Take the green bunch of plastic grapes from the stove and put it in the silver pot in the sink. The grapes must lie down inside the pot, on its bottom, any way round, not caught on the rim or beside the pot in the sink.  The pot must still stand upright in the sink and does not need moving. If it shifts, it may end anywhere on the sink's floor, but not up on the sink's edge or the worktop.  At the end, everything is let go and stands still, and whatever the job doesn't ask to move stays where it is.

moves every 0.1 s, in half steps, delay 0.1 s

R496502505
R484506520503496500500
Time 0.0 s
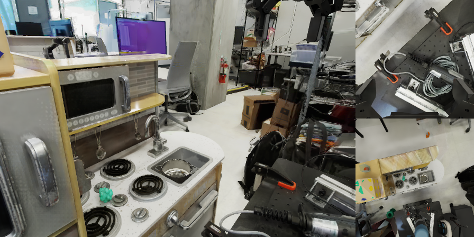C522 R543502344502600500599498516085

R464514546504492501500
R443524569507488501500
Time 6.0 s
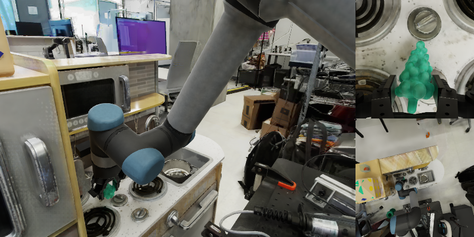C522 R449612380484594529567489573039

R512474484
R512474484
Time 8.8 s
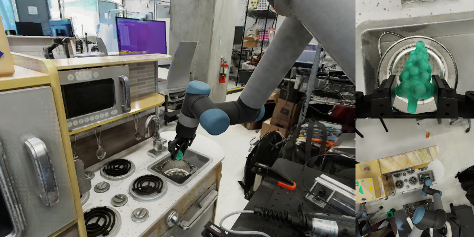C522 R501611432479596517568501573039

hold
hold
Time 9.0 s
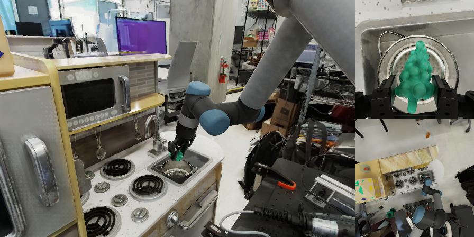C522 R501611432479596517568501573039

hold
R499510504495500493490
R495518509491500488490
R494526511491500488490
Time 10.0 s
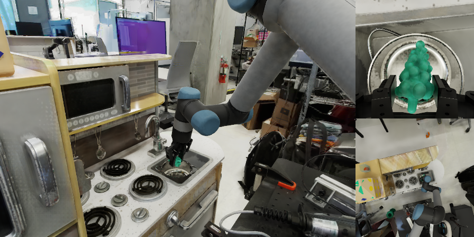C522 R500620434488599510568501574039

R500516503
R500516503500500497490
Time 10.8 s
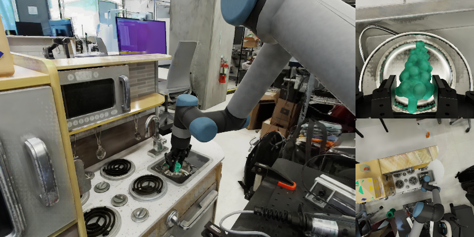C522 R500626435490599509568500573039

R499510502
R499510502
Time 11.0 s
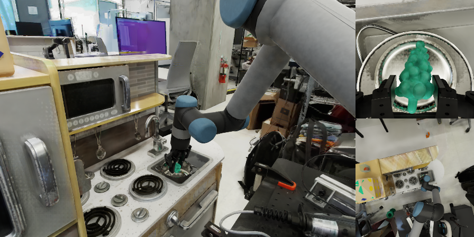C522 R500628435490599509568500573039

R499508502
R500508503
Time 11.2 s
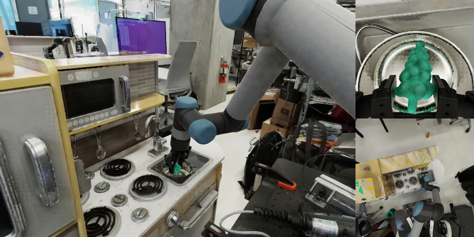C522 R500628434490599509568500573039

R500506503
R500506503
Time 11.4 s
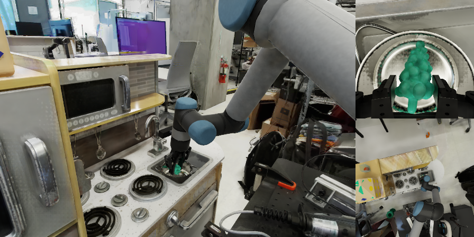C522 R500629434490599509568500573039

R499506502
R500506503
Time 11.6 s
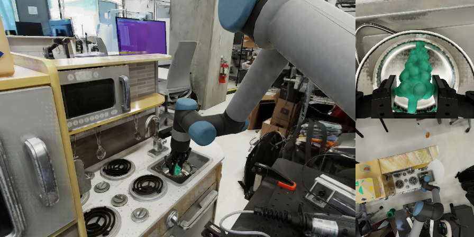C522 R500630434490599509568500573039

R500506503
R500504503
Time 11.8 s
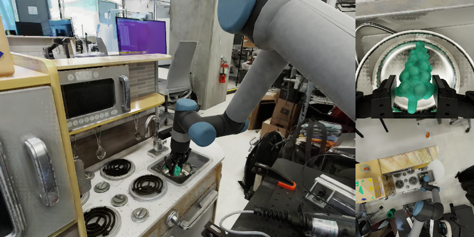C522 R500630434490599509568500573039

R500504503
R500504503
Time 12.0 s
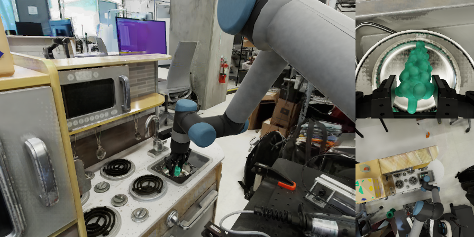C522 R500631434490599509568500573039

R499504504
R499504504
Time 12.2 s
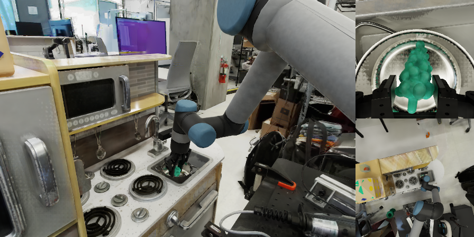C522 R500631434490599509568500573039

R500504503
R502504501
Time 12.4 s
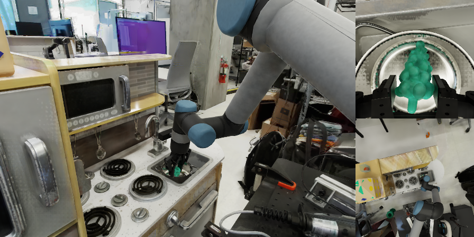C522 R500632435490599509568500573039

R500504503
hold
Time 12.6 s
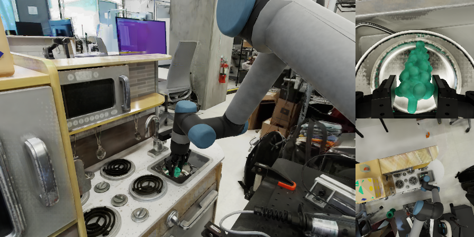C522 R500632435490599509568500573039

hold
R502500501
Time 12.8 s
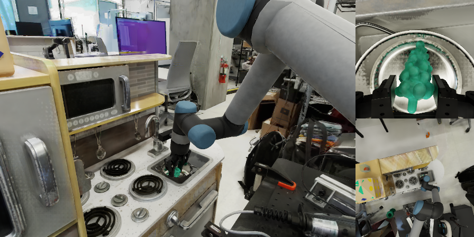C522 R500632435490599509568500573039

R502500501500500500514
R500500500500500500512
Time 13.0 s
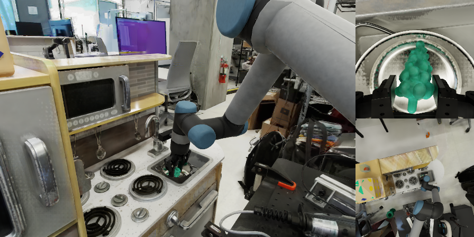C522 R500632435490599509568500573039

R500502500500500500512
R500500500500500500506
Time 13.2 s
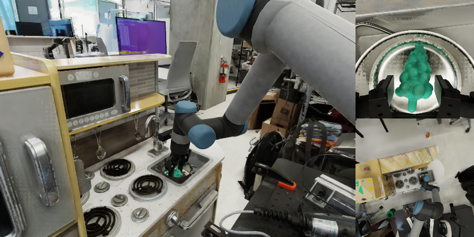C522 R500632435490599509568500573052

hold
hold
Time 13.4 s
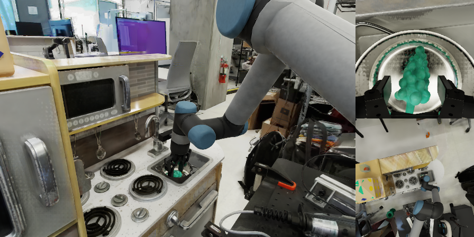C522 R500633435490599509568500573052

R499456504
R502362504
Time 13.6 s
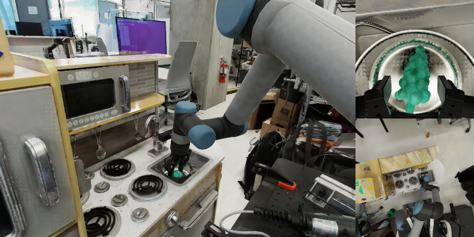C522 R500632435490599509568500573052

R508280496
R513292487
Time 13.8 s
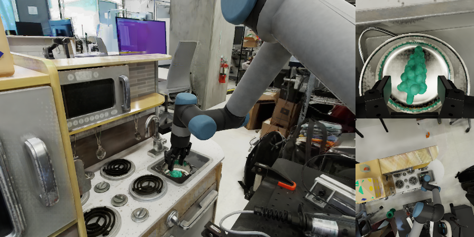C522 R500613435491599508568500573052

R509386489
R502466497
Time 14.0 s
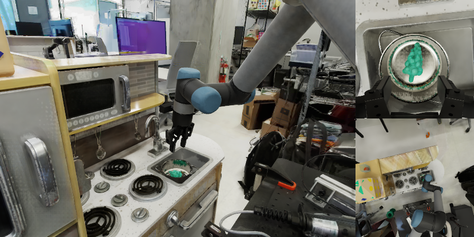C522 R501599434490599509568500573052

hold
hold
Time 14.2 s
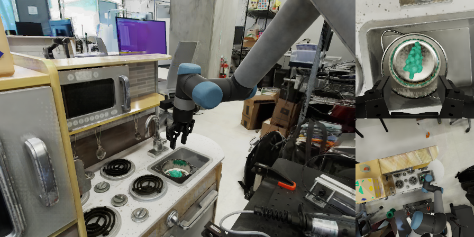C522 R501599434490599509568500573052

hold
hold
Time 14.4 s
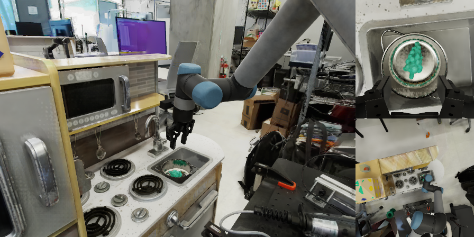C522 R501599434490599509568500573052

hold
hold
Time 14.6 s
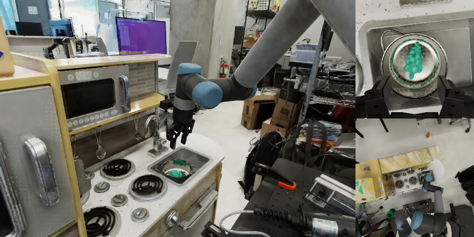C522 R501599434490599509568500573052

hold
hold
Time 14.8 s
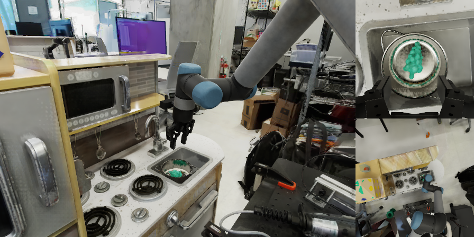C522 R501599434490599509568500573052

hold
hold
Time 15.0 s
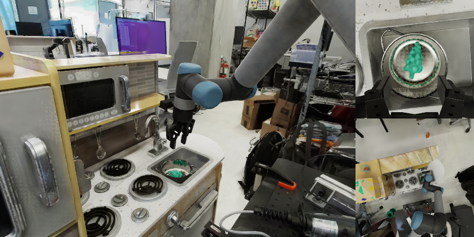C522 R501599434490599509568500573052

hold
hold
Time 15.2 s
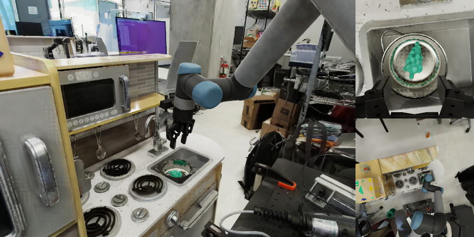C522 R501599434490599509568500573052

done
